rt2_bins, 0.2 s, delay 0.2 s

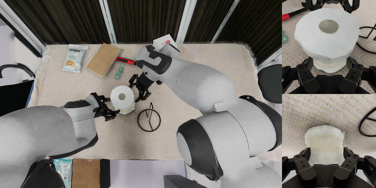R 532 36 77, -38 60 -71, -86 -51 2, 70. L 477 136 74, 38 -60 -70, -84 -53 1, 70. Camera 211 -15 901, 37 1 -93, -3 -100 -2

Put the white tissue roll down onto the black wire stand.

0 128 128 128 128 128 128 45 128 128 128 128 128 128 45
